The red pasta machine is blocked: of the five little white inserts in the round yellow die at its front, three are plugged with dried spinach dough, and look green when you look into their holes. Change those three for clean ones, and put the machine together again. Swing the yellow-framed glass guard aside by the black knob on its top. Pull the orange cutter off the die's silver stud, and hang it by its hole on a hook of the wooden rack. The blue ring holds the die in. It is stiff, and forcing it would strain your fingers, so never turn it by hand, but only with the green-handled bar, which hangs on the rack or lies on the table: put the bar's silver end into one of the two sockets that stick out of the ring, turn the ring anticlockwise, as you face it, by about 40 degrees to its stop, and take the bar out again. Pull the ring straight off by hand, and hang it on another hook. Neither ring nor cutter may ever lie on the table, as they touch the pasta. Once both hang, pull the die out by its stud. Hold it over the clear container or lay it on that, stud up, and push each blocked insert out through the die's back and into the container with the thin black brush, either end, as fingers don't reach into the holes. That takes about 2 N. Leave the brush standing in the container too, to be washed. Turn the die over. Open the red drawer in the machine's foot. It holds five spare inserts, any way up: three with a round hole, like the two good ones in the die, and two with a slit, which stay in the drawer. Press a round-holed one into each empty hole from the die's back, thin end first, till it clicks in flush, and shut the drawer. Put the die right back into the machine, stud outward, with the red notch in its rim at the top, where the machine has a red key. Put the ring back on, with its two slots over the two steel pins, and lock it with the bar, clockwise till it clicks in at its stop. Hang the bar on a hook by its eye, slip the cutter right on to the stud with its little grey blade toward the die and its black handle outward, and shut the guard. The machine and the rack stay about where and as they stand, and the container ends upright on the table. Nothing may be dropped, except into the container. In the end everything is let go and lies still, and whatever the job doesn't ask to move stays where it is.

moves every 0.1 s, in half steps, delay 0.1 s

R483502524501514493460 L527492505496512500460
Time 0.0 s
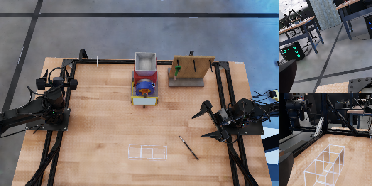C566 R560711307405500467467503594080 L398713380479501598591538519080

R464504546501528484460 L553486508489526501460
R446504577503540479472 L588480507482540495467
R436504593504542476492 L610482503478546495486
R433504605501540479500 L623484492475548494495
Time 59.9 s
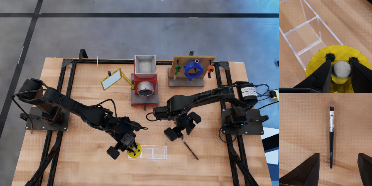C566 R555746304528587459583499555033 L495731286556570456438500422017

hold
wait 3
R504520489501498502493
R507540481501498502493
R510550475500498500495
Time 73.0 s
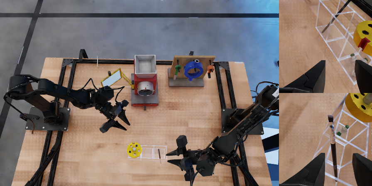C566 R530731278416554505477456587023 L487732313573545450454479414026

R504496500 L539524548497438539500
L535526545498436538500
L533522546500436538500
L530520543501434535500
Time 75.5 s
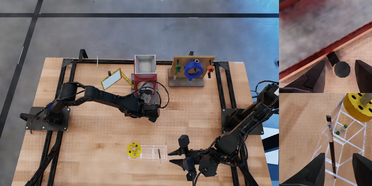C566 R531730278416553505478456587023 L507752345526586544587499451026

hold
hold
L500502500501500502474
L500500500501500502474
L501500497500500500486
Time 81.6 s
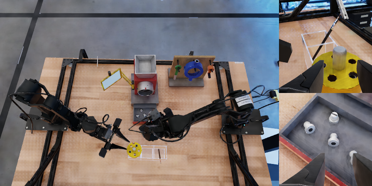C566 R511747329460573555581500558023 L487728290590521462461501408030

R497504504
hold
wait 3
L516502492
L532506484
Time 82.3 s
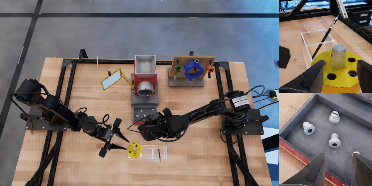C566 R511748330462574556582500557023 L487729290590521462461501408030

L540506481
L537508484
L528504489
L518502491
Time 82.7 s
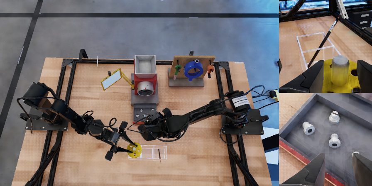C566 R511748330462574556582500557023 L494730287590521461460501408030

L509502496
L504500498
hold
hold
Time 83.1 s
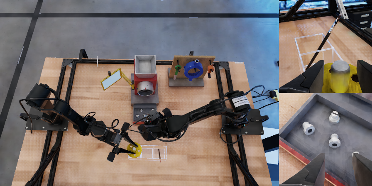C566 R511748330462574556582500557023 L495730286590521461460501408030

hold
L503500501499500498470
L502500499499500498470
L500500500500500500483
L500502500500500500485
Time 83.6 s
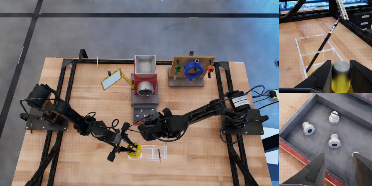C566 R511748330462574556582500557023 L496730286590521461460501408016

L500500500500500500485
L500500500500500500485
L496474497504502498490
L493446495507504497490
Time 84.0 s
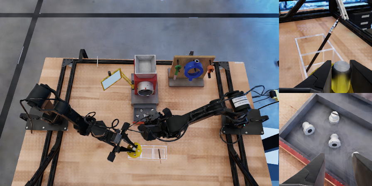C566 R511748330462574556582500557023 L496730286590521461460501408016

L483446484530514483490
L472462474551522473490
L465480483565522464490
L467484496566518462490
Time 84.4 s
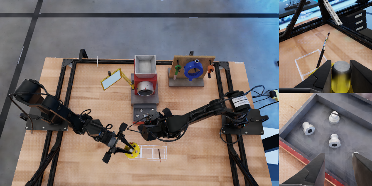C566 R511748330462574556582500557023 L492722283588520456452528417016

L469492515565514460490
L475492526566512457490
L477494535568508456490
L480494541568506456490
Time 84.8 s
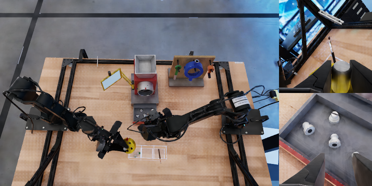C566 R511748330462574556582500557023 L486720286588517455458573446016

L481494544568506456490
L483494548568504456490
L488494553569502458490
L488494554569500458490
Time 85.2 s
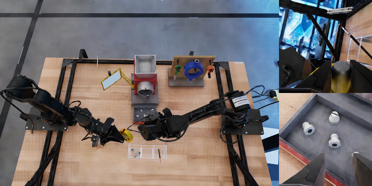C566 R511748330462574556582500557023 L483719295590512457482598489016

L489492556569502458490
L492492557569502458490
L495490558570500460490
L495490558571500459490
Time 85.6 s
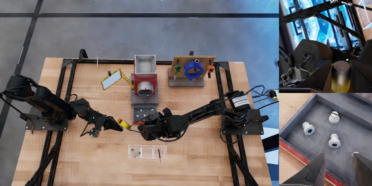C566 R511748330462574556582500557023 L481718307591506459509593535016

L496490562572502461490
L497490563570502462490
L498490565569502464490
L497490563568504465490
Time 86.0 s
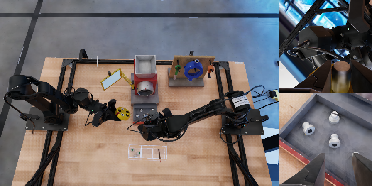C566 R511748330462574556582500557023 L480716319591502459531561573016

L496490557557506470490
L496492551546506476490
L497494535530504483490
L497496526522502490490
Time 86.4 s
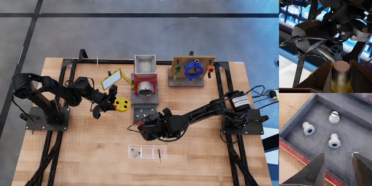C566 R511748330462574556582500557023 L480714330590500455543524587016

L499498512511502495490
L500498504
hold
hold
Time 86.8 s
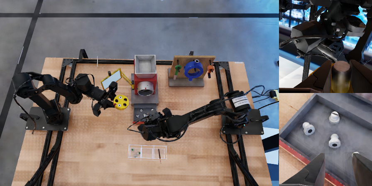C566 R511748330462574556582500557023 L479714333589500454545517588016

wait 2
R491514509500504500500
R484526517500508500500
R484530521499508498500
R488522517
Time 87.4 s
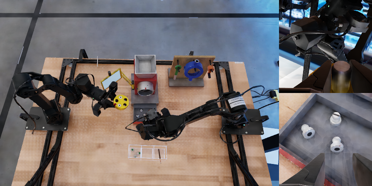C566 R509752332463574557584500554023 L479714333589500454545517588016

R491516513
R492516511
R495512504
R500508500
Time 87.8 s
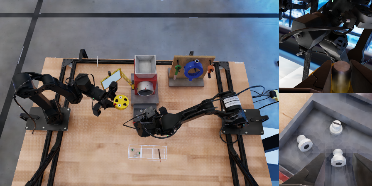C566 R507754335464573557585501553023 L479714333589500454545517588016

R502504499
R504506498
R504508500
R504506498
R503506501
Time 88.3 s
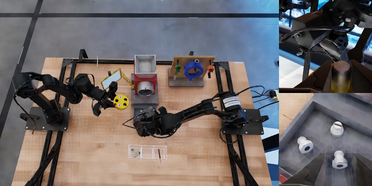C566 R506754335464573557585501553023 L479714333589500454545517588016

R503504501
R502504499500500500477
R503504501502500499477
R504506500501500497488
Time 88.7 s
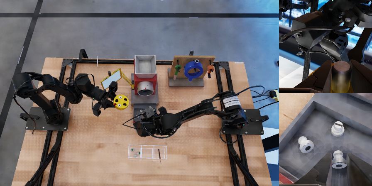C566 R506754335463573558585501553012 L479714333589500454545517588016

R502504499499500498489
R502502499499500498489
hold
R510482489
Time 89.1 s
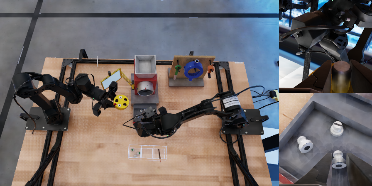C566 R506754335464573558585501553012 L479714333589500454545517588016

R517464474
R512430479481516502490
R502408490462532505490
R496390502452544510490
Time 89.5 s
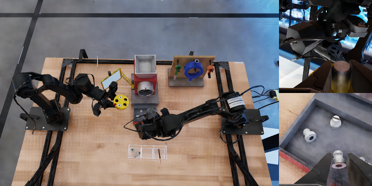C566 R509746331468578554588504547012 L479714333589500454545517588016

R501394502448548512490
R496392500447550519490
R496396497447550519490
R489404492449548522490
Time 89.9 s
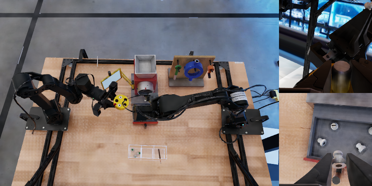C566 R508725331476591533597522510012 L479714333589500454545517588016

R485408492450548524490
R474418492449546527490
R465420492448544530490
R456430492446540530490
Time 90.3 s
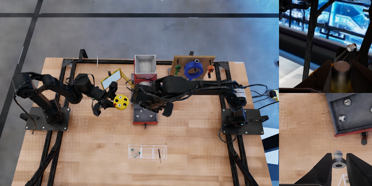C566 R504708329467594509589534469012 L479714333589500454545517588016

R451434495445538533490
R445446500442536532490
R439456503441532530490
R445472511443526525490
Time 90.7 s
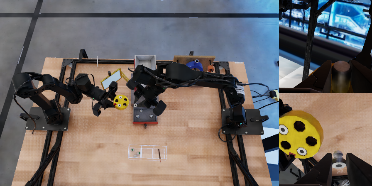C566 R494698328447584487568532434012 L479714333589500454545517588016

R453486514446522521490
R468508516456516514490
R477520513465512510490
R487524506481506507490
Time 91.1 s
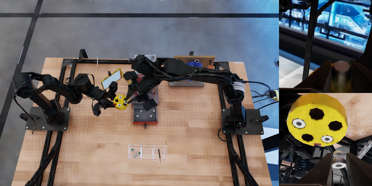C566 R485698331435569469553513416012 L479714333589500454545517588016

R491520500493502503490
R496506500
hold
R499496503
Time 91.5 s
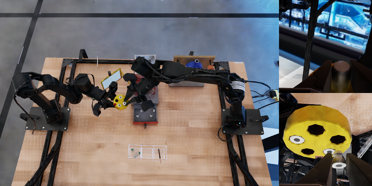C566 R484702331433566466551509415012 L479714333589500454545517588016

R499494503
R499496503
R500494500
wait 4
R503508501502498499490
R504518503501498497490
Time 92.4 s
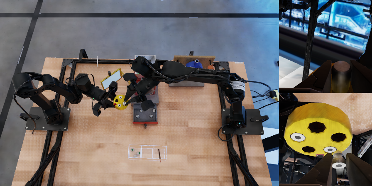C566 R484701331433566467551509415011 L479714333589500454545517588016

R502524504
R499520503
R496518502
R495516498
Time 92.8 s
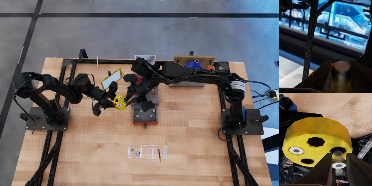C566 R484705331433567466552509415011 L479714333589500454545517588016

R496512500
R498506501
R500504500
R500506500
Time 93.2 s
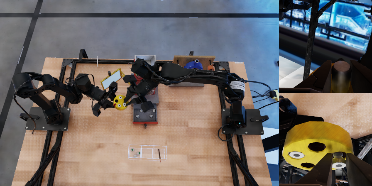C566 R484706331433566466552509415011 L479714332589500454546517587016

R500506500
R498506501
R500504500
hold
R500502500499500498514
R500502500499500498508
R503494501500500500506
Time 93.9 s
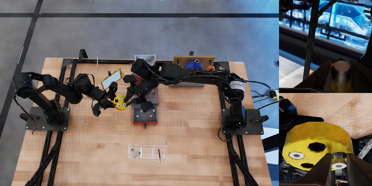C566 R484706331433566466552509415016 L479714332589500454545517587016

R505486502
R507484492
R507486481499500503500
R503494483
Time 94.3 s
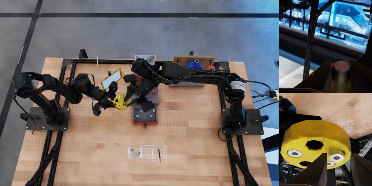C566 R484705330434567466552509415020 L479714332589500454545517588016

R500502487499502503500
R499506494
R498510496
R497512499
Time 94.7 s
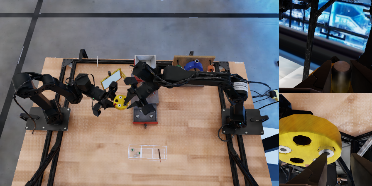C566 R484705328432565467551509414020 L479714333589500454545517588016

R497512499
R497508499
R499504498
hold
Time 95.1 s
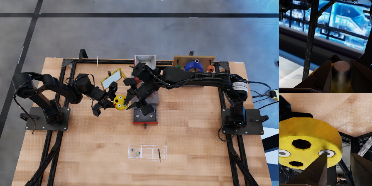C566 R484706328432565467551510414019 L479714332589501454545517587016

hold
R510478502504498498500
R517454503505498497500
R529454506529494491500
R538464506552488484500 L498502496
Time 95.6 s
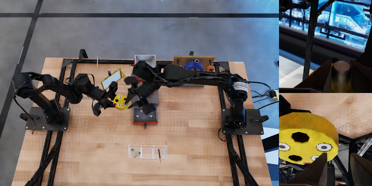C566 R486702328434568468552511416019 L479714333589500454545517588016

R546490504566478480500
R548504503566472480500
R542518504565466482500
R538524504563462483500
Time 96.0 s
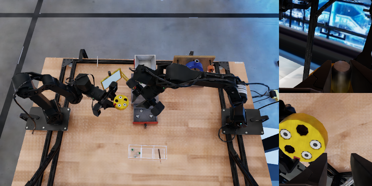C566 R495701329448585491569535436019 L479714332589500454545517588016

R530534503559458485500
R524540504556454487500
R516552506555452489500
R511556504553448490500
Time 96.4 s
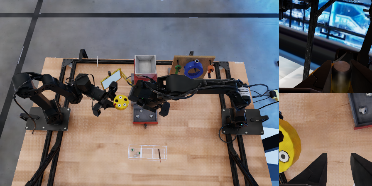C566 R501709329457589512587545478019 L479714332589500454545517588016

R507564501549446492500
R503568501548444493500
R503574501546442494500
R503576501546440494500
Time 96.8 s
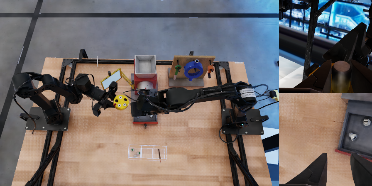C566 R502723330455586524588538528019 L479714332589500454545517588016

R504576503545440496500
R504574503543440497500
R502564504541442498500
R503558505541444498500
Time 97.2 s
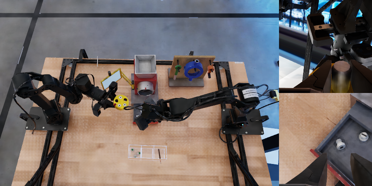C566 R503738330447580527568520571019 L479714332589500454545517588016

R501542506533456500500
R503532505527464500500
R500520504518476500500
R499514503512482501500
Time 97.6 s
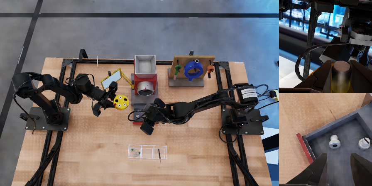C566 R504747331440575527543503590019 L479714332589500454545517588016

R499504503505492502500
hold
R500496500
hold
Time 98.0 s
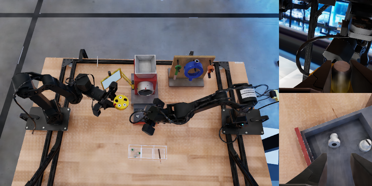C566 R504749332438574526538500593019 L479714332589500454545517588016

hold
R498496501
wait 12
R487514502
R477526507
R475526508
R479520508
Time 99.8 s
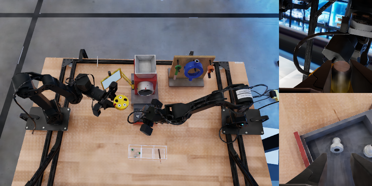C566 R501751332438574526538500592019 L479714332589500454545517588016

R485518505
R487514504
R493508503
R499504503
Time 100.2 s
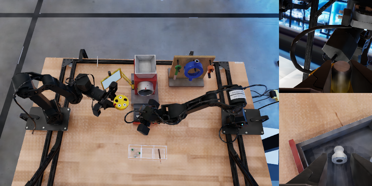C566 R498754333437574526538500592019 L479714332589500454545517588016

hold
hold
hold
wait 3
R500500500500500500480
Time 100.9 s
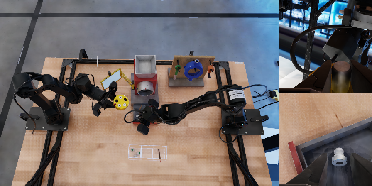C566 R498754333437573526538500592019 L479714332589500454545517588016

R500500500500500500480
R498498501500500500488
R499500498500500500488
R500500500500500500488
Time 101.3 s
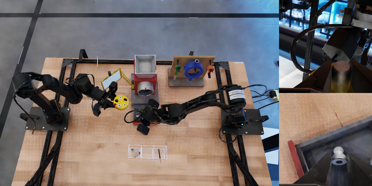C566 R498755333438574526538500592013 L479714332589500454545517588016

R514478493497500499490
R530460488
R529438491479518497490
R520426495459536498490
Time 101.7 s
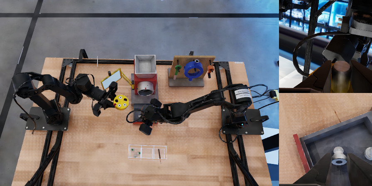C566 R501750332439575525540502592013 L479714332589500454545517588016

R511416499445548497490
R508418498445548496490
R504412500444550498490
R506414499444552498490
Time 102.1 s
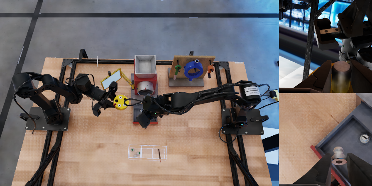C566 R504734332448584516567529569013 L479714332589500454545517588016

R503414496445552497490
R501416497445552496490
R495418498444552498490
R491422500445552500490
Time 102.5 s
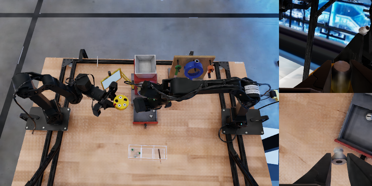C566 R504717331453588502586545525013 L479714332589500454545517588016

R483430502445552500490
R477432502445552500490
R469440504443550501490
R463448507442548504490
